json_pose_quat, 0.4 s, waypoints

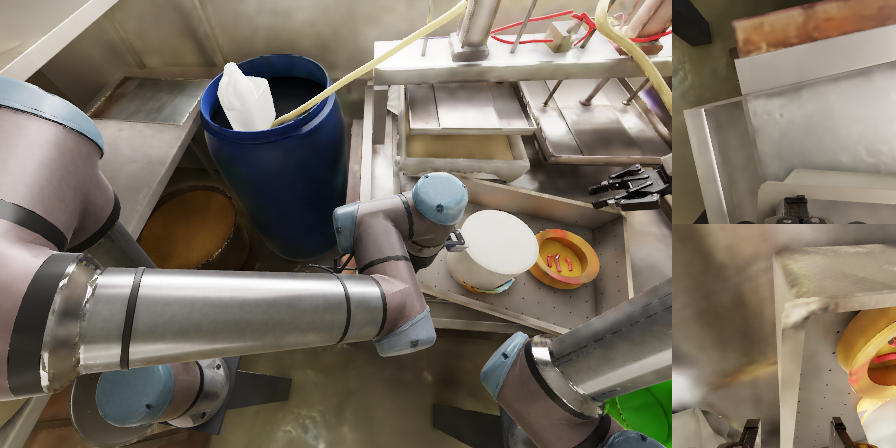R 548 -537 104, 3 73 -68, -96 22 19, 47. L 306 -86 72, 0 0 -100, 99 -16 0, 0. Camera 54 2 703, 50 14 -86, 15 -99 -7
{"right": {"position": [0.548, -0.537, 0.104], "rotation": [0.251, -0.542, 0.739, 0.312], "gripper": 0.047}, "left": {"position": [0.306, -0.086, 0.072], "rotation": [0.001, 0.763, 0.646, -0.001], "gripper": 0.000}}

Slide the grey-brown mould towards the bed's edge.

{"right": {"position": [0.549, -0.536, 0.102], "rotation": [0.251, -0.542, 0.738, 0.313], "gripper": 0.046}, "left": {"position": [0.308, -0.091, 0.089], "rotation": [-0.002, 0.757, 0.653, 0.000], "gripper": 0.040}}
